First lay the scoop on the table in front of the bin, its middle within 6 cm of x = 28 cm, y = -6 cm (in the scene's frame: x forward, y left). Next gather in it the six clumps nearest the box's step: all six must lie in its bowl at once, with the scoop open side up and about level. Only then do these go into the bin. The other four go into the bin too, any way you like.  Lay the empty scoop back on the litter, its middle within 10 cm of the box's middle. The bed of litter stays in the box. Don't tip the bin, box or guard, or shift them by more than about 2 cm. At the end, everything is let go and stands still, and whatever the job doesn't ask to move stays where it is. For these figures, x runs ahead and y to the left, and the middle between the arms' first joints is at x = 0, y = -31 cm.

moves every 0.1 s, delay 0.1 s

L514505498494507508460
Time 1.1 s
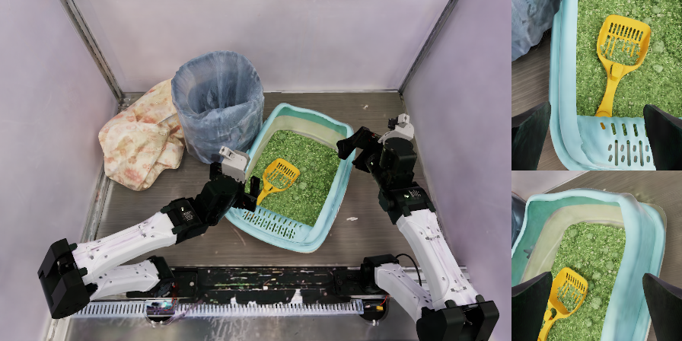C561 R568682372491537592589544491087 L491698352541545579590493457088

L529509495487513515460
L538523498475517527470
L539531500467518534500
L529538497460518537500
L515543492455517539500
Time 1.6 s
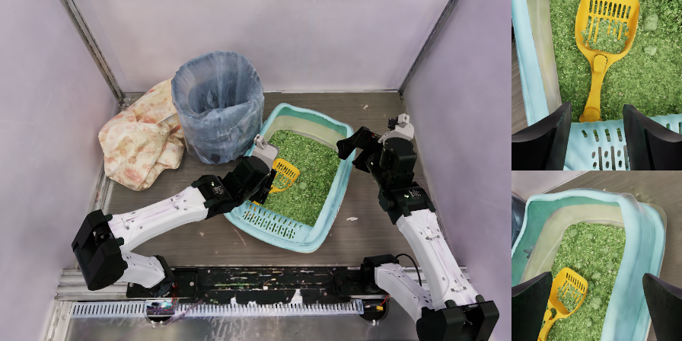C561 R568683372491537592589544491087 L507706355535574557583504444047

L496540494453514537500
L485534497453512534500
L477532497460507527500
L473530495466503522500
L474523488475501516500
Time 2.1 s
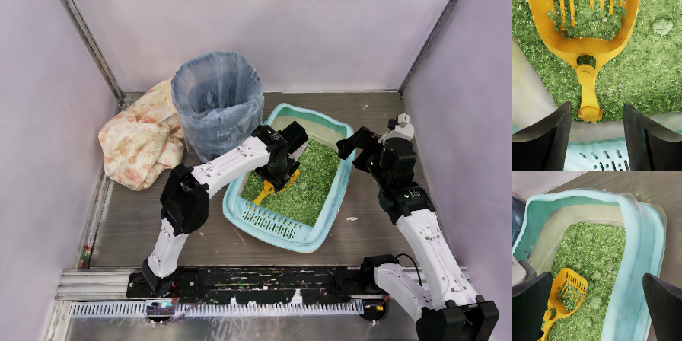C561 R568683372491537592589544491087 L509722362508599513576503435047

L482514487483500511500
L488506489490500507500
L492501493494500504500
L495498496496500503500
L496497497497500502500
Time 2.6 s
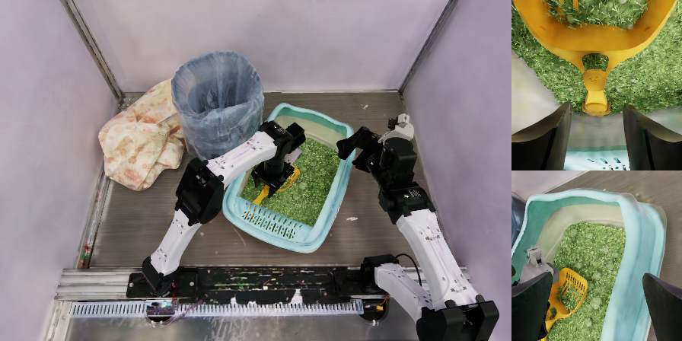C561 R568683372491537592589544491087 L506727360499600500576501435047

L496497498497500502500
L495497497497500502500
L495497497497500502500
L495498497
L496499498
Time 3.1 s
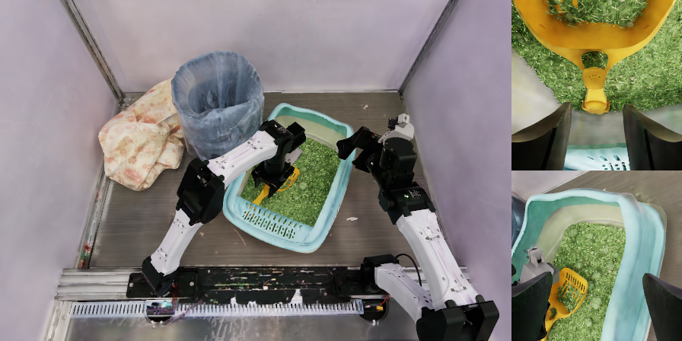C561 R568683372491537592589544491087 L506726359498600499576501435047

L497500499
hold
hold
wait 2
L505514507503500496500
L509528514506499493500
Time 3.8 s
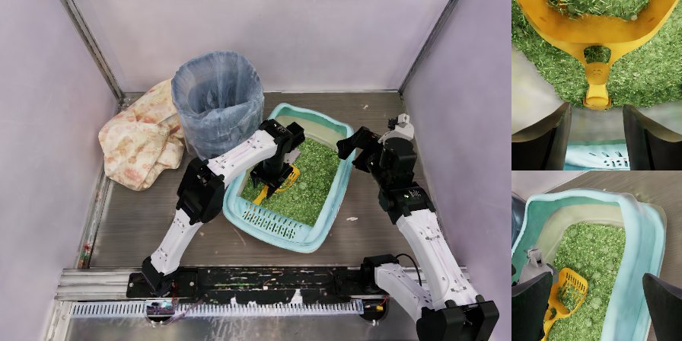C561 R568683372491537592589544491087 L505726359497600498576501435047

L505536508504499496500
L501533502501499499500
L502518500501500499500
L501511498500500500500
L500509496
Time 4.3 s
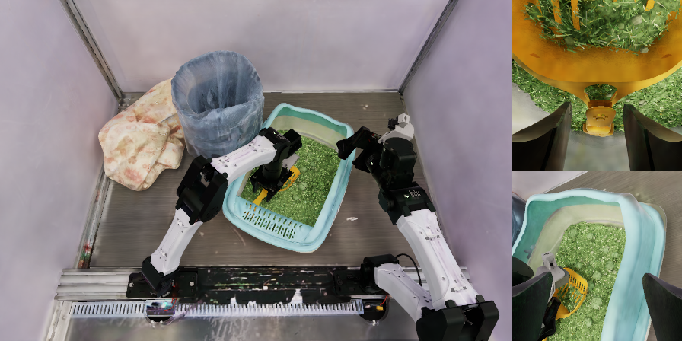C561 R568683372491537592589544491087 L505736360498600498577500436047

L499507496
L499507496
L499507496
L499507497
L500507497
L500505497
L501503498
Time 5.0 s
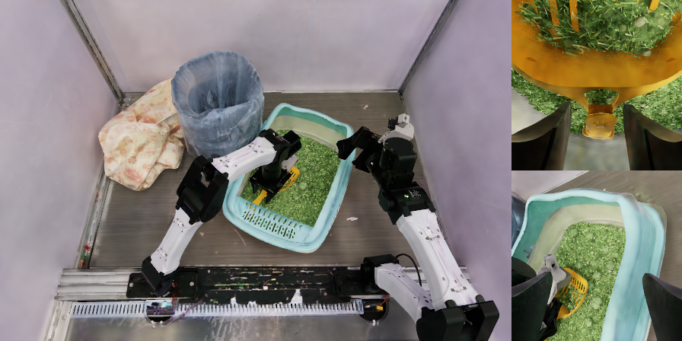C561 R568683372491537592589544491087 L504737359498600497577500436047

hold
hold
hold
hold
hold
L500500500500500500460
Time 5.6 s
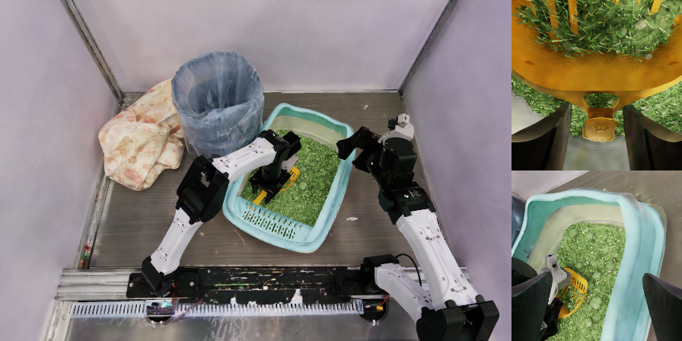C561 R568683372491537592589544491087 L504738359498600498577500436047

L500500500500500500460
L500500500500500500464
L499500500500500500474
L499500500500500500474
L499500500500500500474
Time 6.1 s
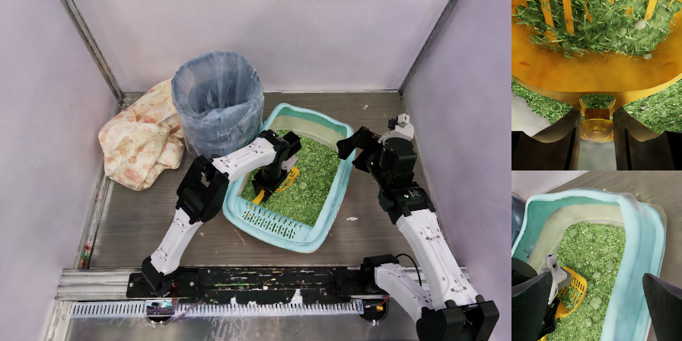C561 R568683372491537592589544491087 L504738359498600498577500436027

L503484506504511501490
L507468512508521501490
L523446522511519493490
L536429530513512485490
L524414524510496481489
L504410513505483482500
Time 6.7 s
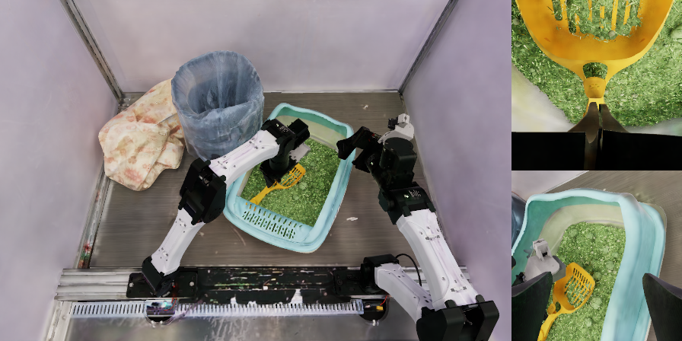C561 R568683372491537592589544491087 L515720368512599511568500427000

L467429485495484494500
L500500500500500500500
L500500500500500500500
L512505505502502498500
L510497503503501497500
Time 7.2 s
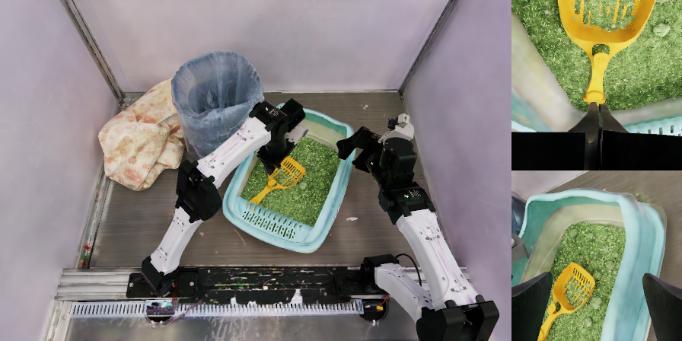C561 R568683372491537592589544491087 L512713368513599509574496433000

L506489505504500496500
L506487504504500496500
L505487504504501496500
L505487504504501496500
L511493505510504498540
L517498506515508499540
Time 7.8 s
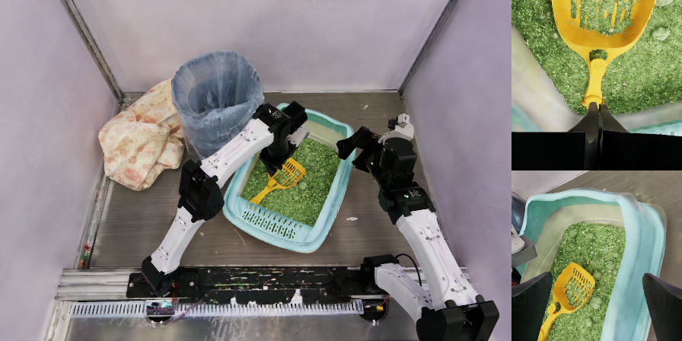C561 R568683372491537592589544491087 L513714369514599510574496433006

L512522500517511505540
L503542494516513512510
L493550495504508508506
L489548501492502502500
L490531506490498498500
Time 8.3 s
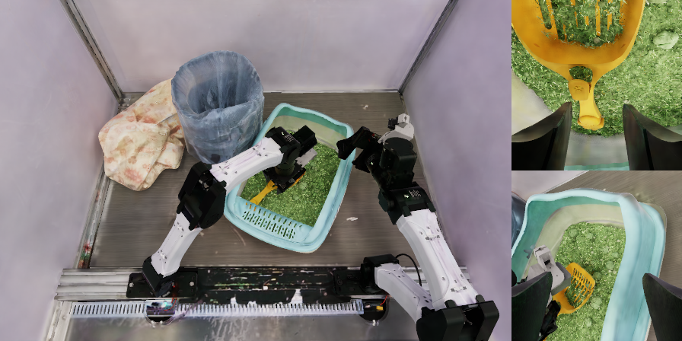C561 R568683372491537592589544491087 L514728363507599514565506424047

L486526505490496500500
L487525500492497503500
L490522493493500504500
L493517492495501504500
L494515493496501504500
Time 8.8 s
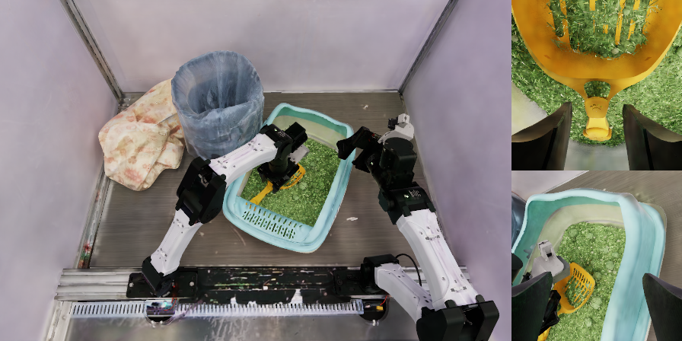C561 R568683372491537592589544491087 L511732366508599509569501427047

L494514494496500504500
L494513494496500503500
L494513494496500504500
L494513494496501504500
L494512495497500503500
L495509495497500503500
L496504497
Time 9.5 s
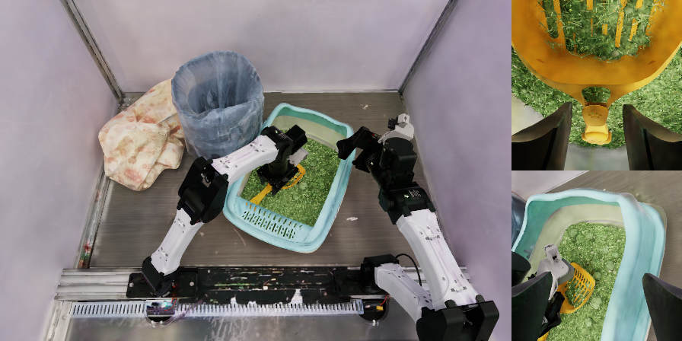C561 R568683372491537592589544491087 L510735365505600506569501427047

hold
L501497501
L501497502
L501497502
L501497502
L502497501
L502497501
L501497501
L501498501
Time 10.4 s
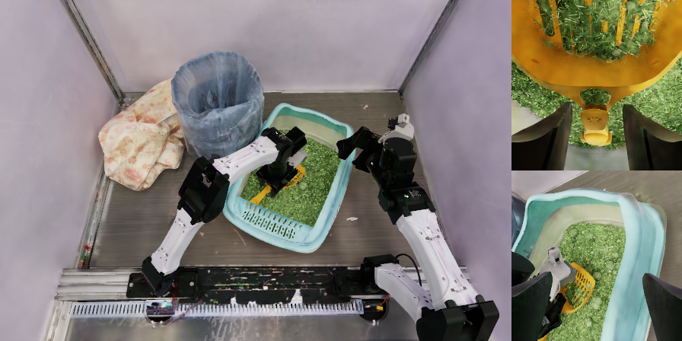C561 R568683372491537592589544491087 L510736365505600506569501427047

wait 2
L496502498499501501500
L491505495497502503500
L491506494497501503500
L492507493497501503500
L493507494498501502500
L493507494498501502500
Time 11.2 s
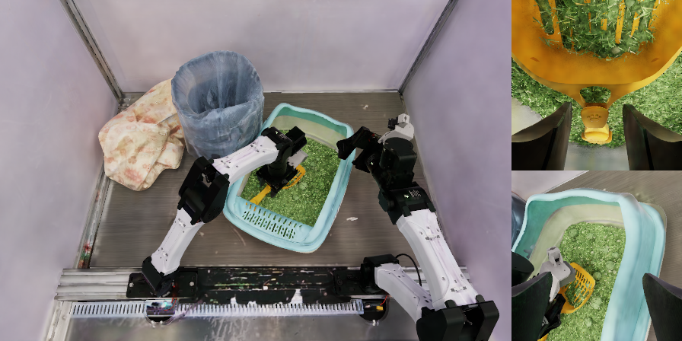C561 R568683372491537592589544491087 L510736364504600505568501427047

L494507495498501502500
L496504496
L497503497
L497503497
L498502498
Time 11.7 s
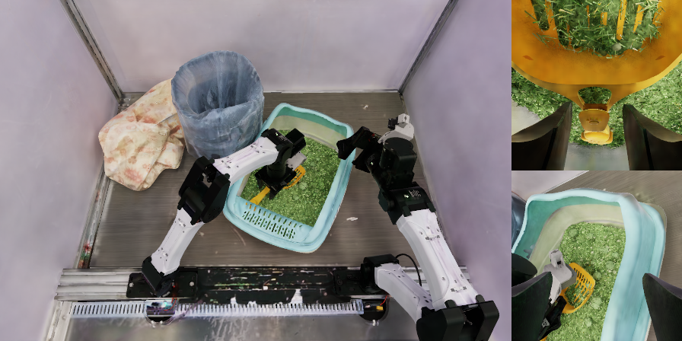C561 R568683372491537592589544491087 L508737363502600503568500426047

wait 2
L501497501
L501497501
L501497501
L501497501
L501497501
L501498501
L501498501
L501498501501500499460
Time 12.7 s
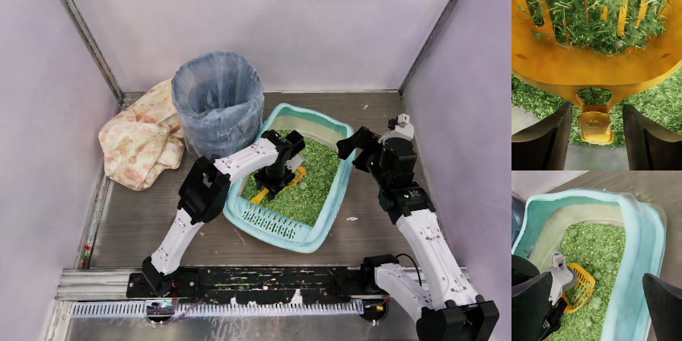C561 R568683372491537592589544491087 L507738362502600502567500426047

L501498501500500500460
L501498501500500500465
L500498501500500500475
L501498501501500499475
L501498502501500499475
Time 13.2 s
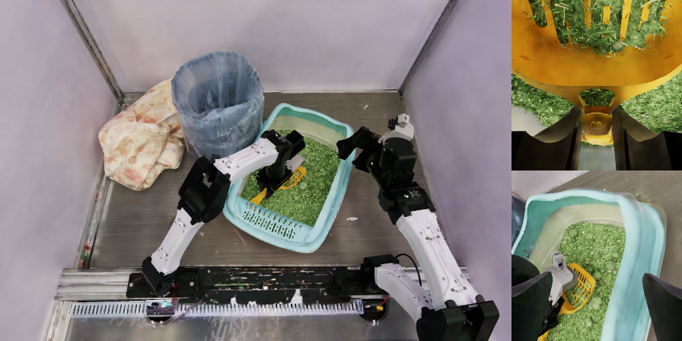C561 R568683372491537592589544491087 L508738362502600502567500426026

L506477508505501500490
L511456514509503501490
L519430520509495492490
L519420519506486485490
L493426496499487489490
L469431475494490495490
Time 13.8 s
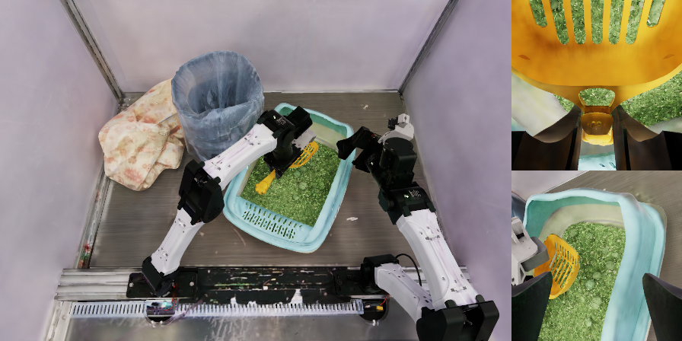C561 R568683372491537592589544491087 L517711371519597517570499429026

L439455457490499506490
L423465449490506511490
L419481451494509509490
L422492461498511506490
L423506471501508502490
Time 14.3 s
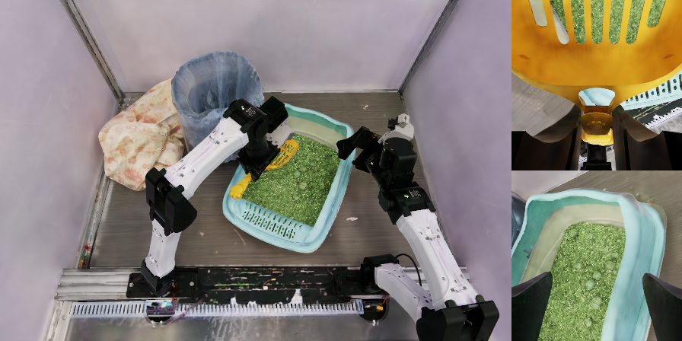C561 R568683372491537592589544491087 L490697354511599507569498427026

L424513479503506500490
L423524488506501498490
L423531495508498496490
L427545509511497496490
L431555521513498497490
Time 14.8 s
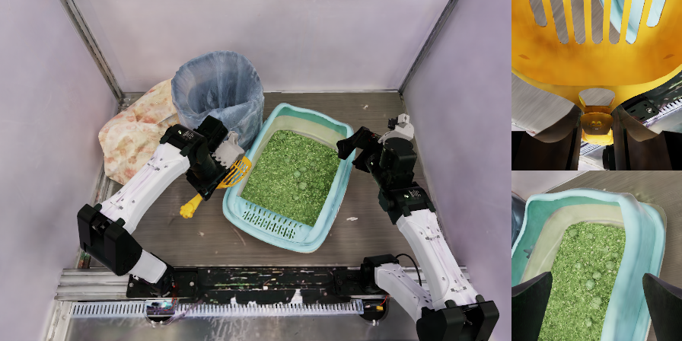C561 R568683372491537592589544491087 L456703344512598512571500430026

L445572532510504501490
L455585538507510504490
L471582531500514506490
L480576521494515508490
L489554509492512507490
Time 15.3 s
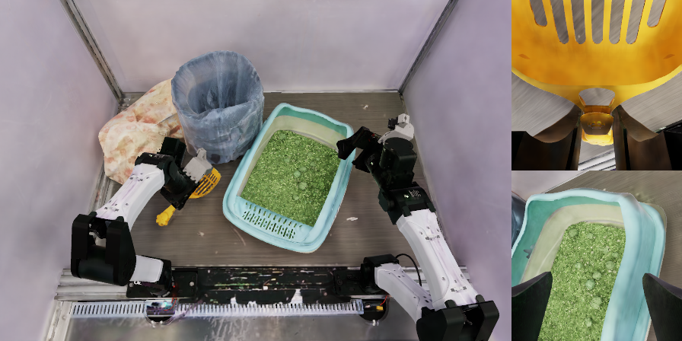C561 R568683372491537592589544491087 L437731349509599512569503427026

L493538499491508506490
L495524493492504505490
L496518491492502504490
L496516490493501504490
L496514491494501503490
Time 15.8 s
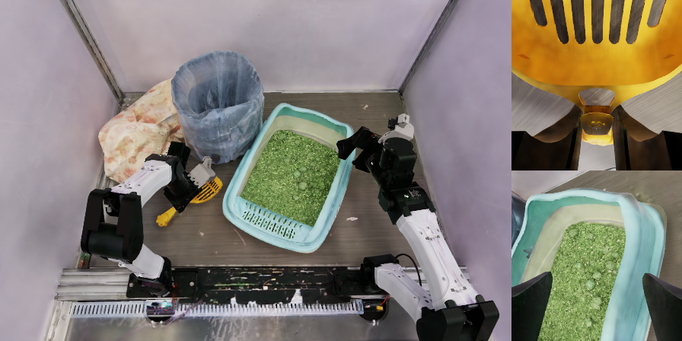C561 R568683372491537592589544491087 L436738350506600506564501423026

L497512492495501503490
L497512492495501503490
L497512492495501503490
L497512491495501502490
L498510492495501502490
L499507494497501501490
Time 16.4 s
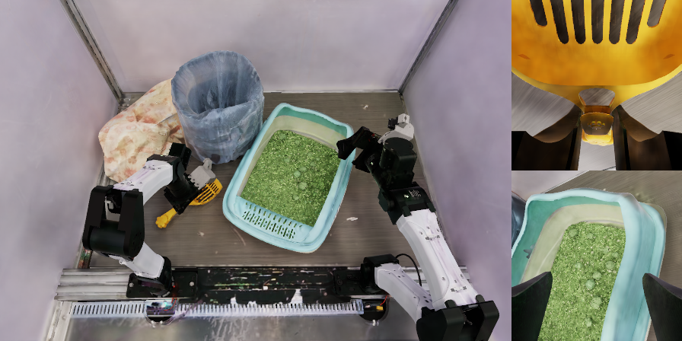C561 R568683372491537592589544491087 L436740349504600503564500423026

L499502498
hold
hold
hold
L500498500500499500514
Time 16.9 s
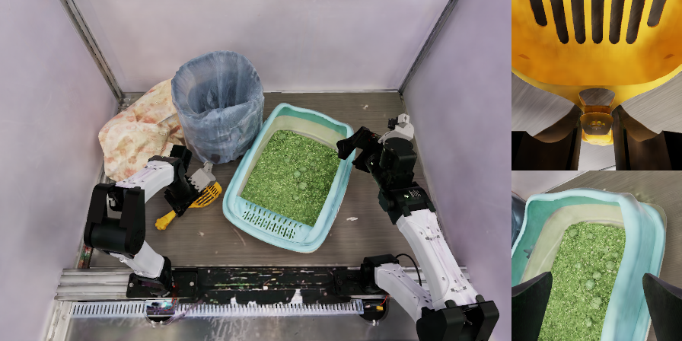C561 R568683372491537592589544491087 L435741348504600502563499422026

L500497500500499500514
L504482510514496498513
L507468519528492497500
L522440519543492490500
L535417517552492484500
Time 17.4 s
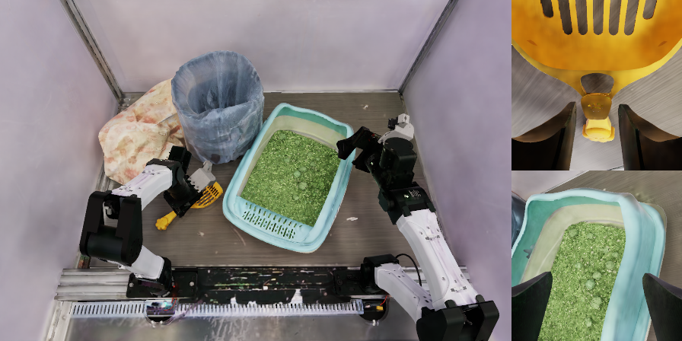C561 R568683372491537592589544491087 L437736349505598519564511424038

L555404517551496476500
L568401517546500471500
L582419517531504470500
L591431519521505470500
L599443522512505472500
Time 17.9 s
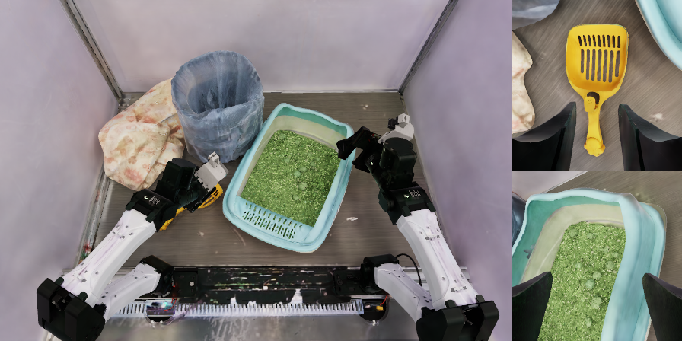C561 R568683372491537592589544491087 L462706351535571561563531428038

L604452523507504473500
L605468523502501476500
L607479523498499478500
L605494523495496479500
L604504524494494480500
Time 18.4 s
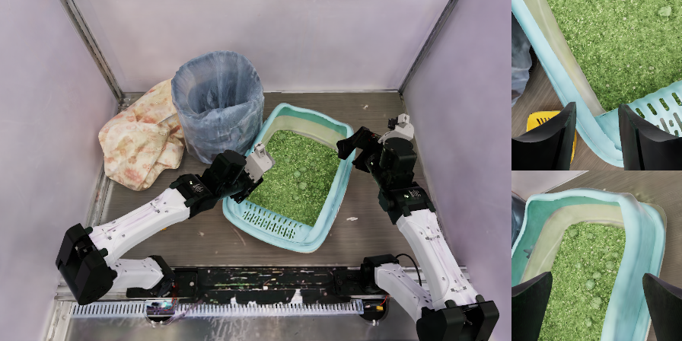C561 R568683372491537592589544491087 L500704355552567553559518421038

L599515524493492481500
L596522523493491482500
L577526519494491486500
L560529514495491489500
L534523508497492493500
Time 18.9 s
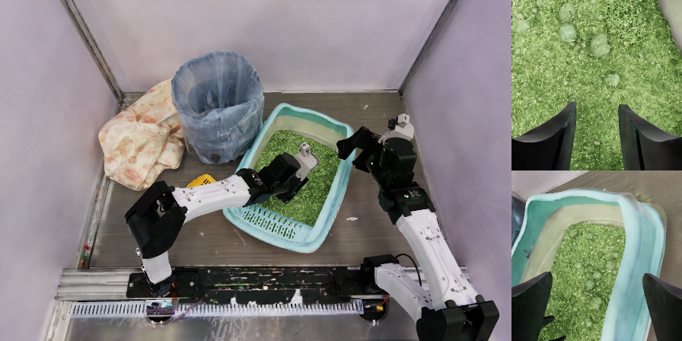C561 R568683372491537592589544491087 L529723359553571546563504422038

L518517505498493495500
L511505505500494495500
L509498506501495495500
L508497506501496495500
L507497505501497496500
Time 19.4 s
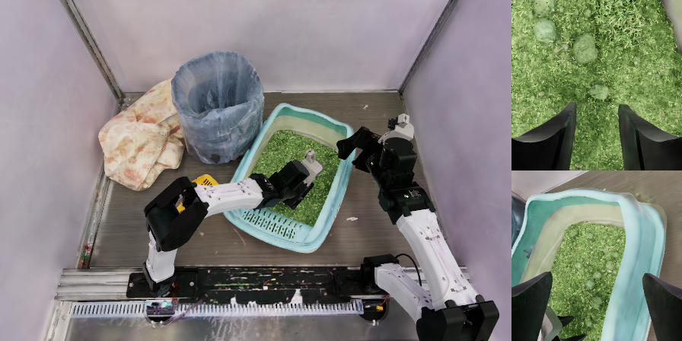C561 R568683372491537592589544491087 L531730358550574545565502424038

L507496505501497496500
L507496505501497496500
L507496506501497495500
L508496506501497495500
L507496505502497496500
L505496504501498497500
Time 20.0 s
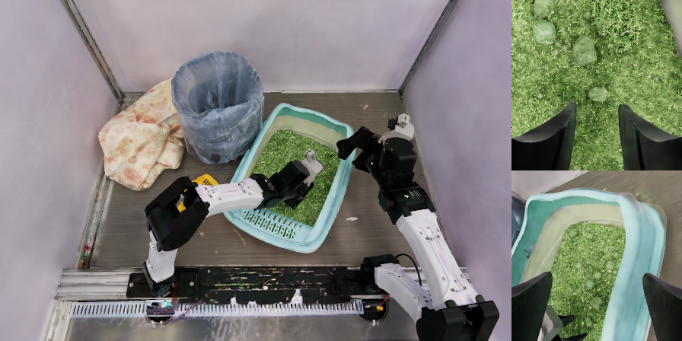C561 R568683372491537592589544491087 L532730359551572546566501425038

L503496503
L502497502
L502497501
L501498501
L501498501
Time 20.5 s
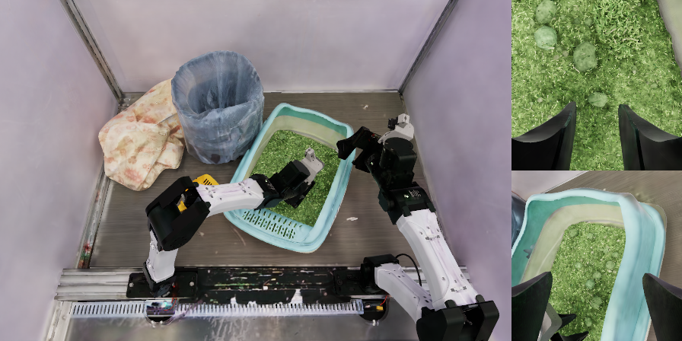C561 R568683372491537592589544491087 L533729359552571547567501426038

L501498501
L501498501
L501498501
L501498501
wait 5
L503506502502500498500
L507512504503500496500
L504518502502500498500
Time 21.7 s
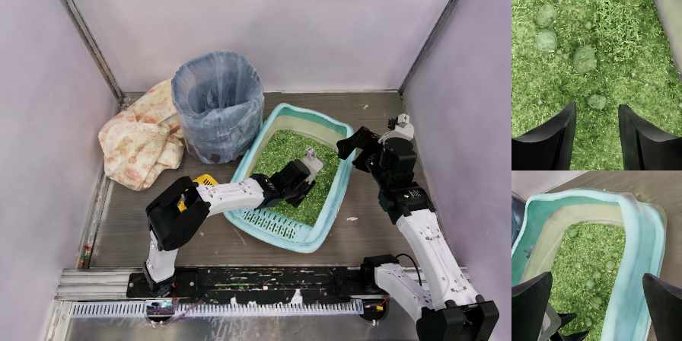C561 R568683372491537592589544491087 L535729360553570548567500426038

L498524498500500501500
L492523495499500503500
L491519494499500503500
L493513496
L495509497
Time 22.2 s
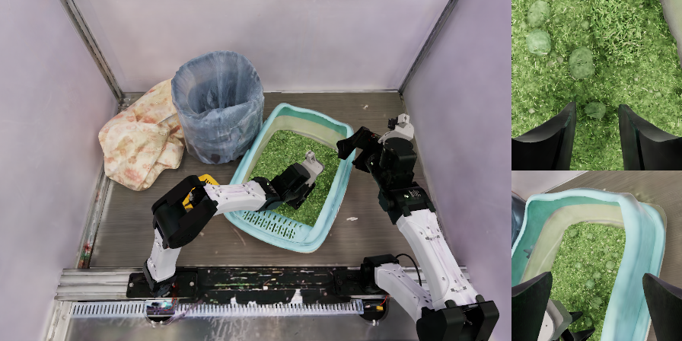C561 R568683372491537592589544491087 L535734360552570548567500426038

L495508497
L495508497
L495508497
L495508497
L495507497
L497505498
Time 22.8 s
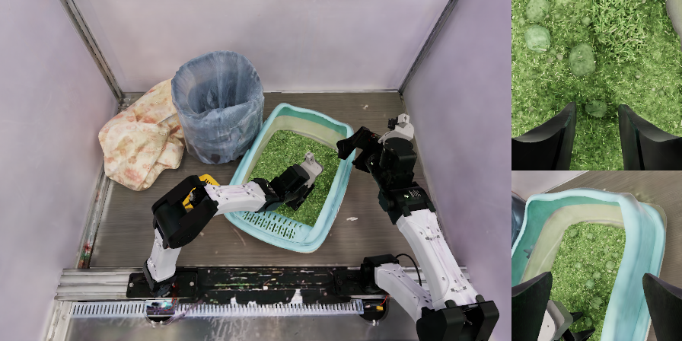C561 R568683372491537592589544491087 L534736359552571548567501426038

L499501499
hold
hold
hold
hold
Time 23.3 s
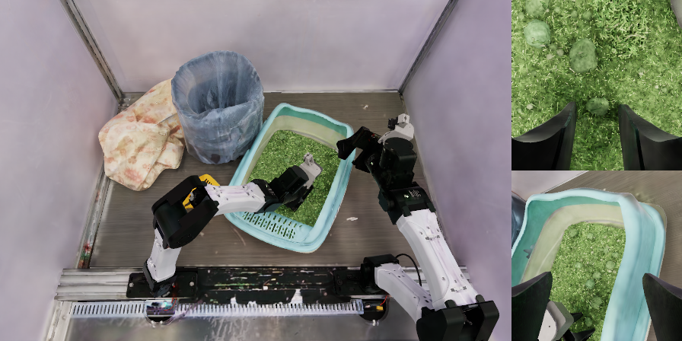C561 R568683372491537592589544491087 L533736359552571548568501426038

L499509498498500502494
L497518497497500504494
L498516497498500503489
L498510498498500502489
L498508498498500502489
L496508498498500503489
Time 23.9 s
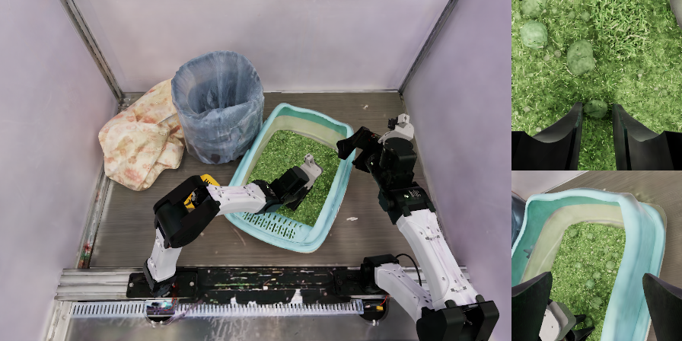C561 R568683372491537592589544491087 L534737359552570548567501426023

L496507498498500503489
L496507498498500503489
L495507499498500503490
L495507499498500503494
L496503499498500502494
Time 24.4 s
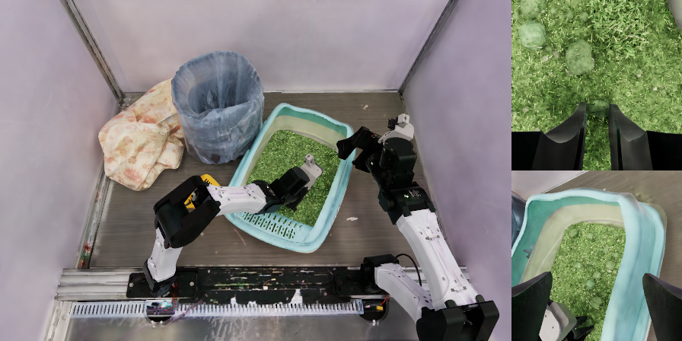C561 R568683372491537592589544491087 L534737359552570548567501426019

L497499499499500501494
L497471502493497492504
L497444505487494483500
L474426505491495482500
L454411508498497482500
L439403507510499483500
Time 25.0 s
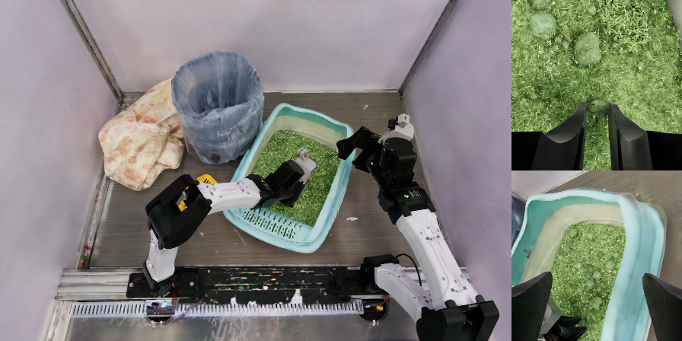C561 R568683372491537592589544491087 L528726361555569546571490430019

L429411501516501486500
L423432496518502491500
L418447494518501494500
L412469496517497498500
L409483497516495500500
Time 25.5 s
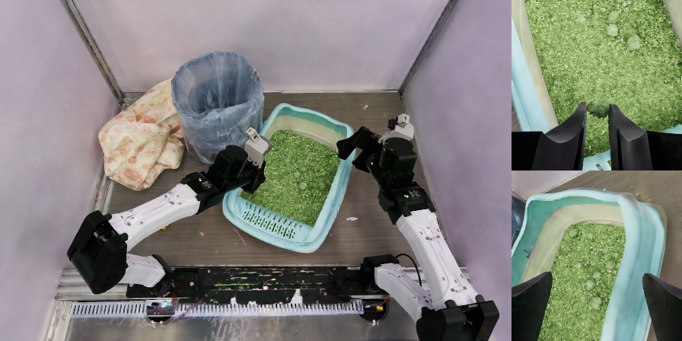C561 R568683372491537592589544491087 L496701361560551561574493433019

L412509498511493504500
L417527500506491507500
L430552500496493511500
L441568499488494513500
L460567499484498512500
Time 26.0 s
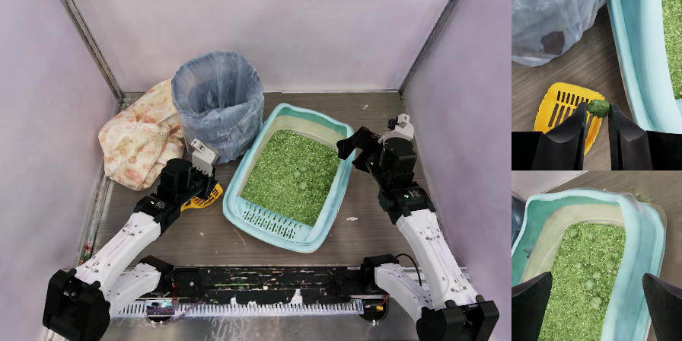C561 R568683372491537592589544491087 L462714362542555572585503448019

L473563499483500510500
L488543499487502506500
L495527499490502503500
L499511500496502501500
L501504501498501499500
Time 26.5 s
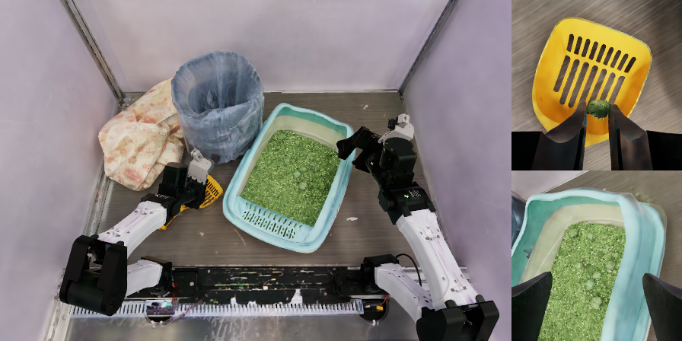C561 R568683372491537592589544491087 L454735359533575557586501450019

L501498503
L501496503
L501495504
L501494504
L501494504
L501494504
L502494504
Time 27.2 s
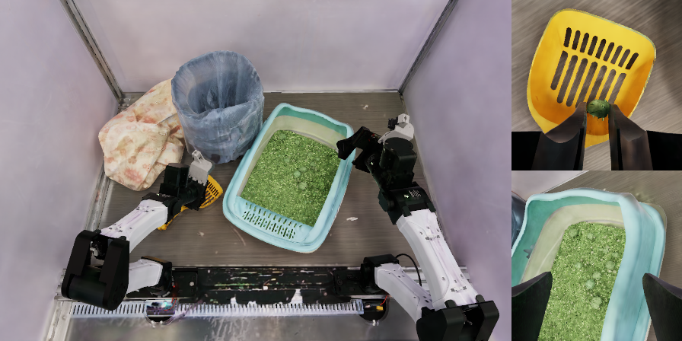C561 R568683372491537592589544491087 L454736359532576556587500450019

L503494504
L503495503
L502495504
L501495504
L501495504
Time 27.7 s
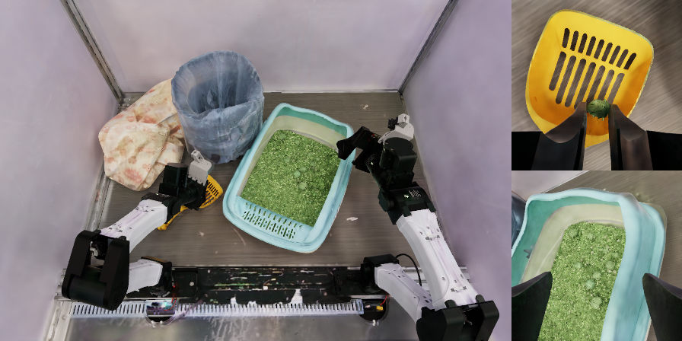C561 R568683372491537592589544491087 L454736359534576556586499449019

L501495504
L500497503
L500498502
hold
hold
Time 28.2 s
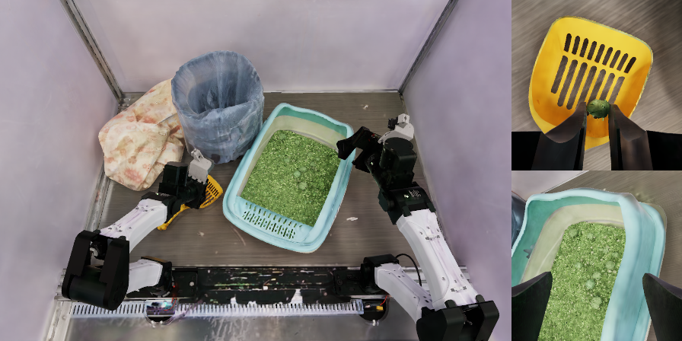C561 R568683372491537592589544491087 L454735360534575557586499449019

hold
L500498500500500501530
L500497500500500501530
L502476506511499498524
L505456511521499496500
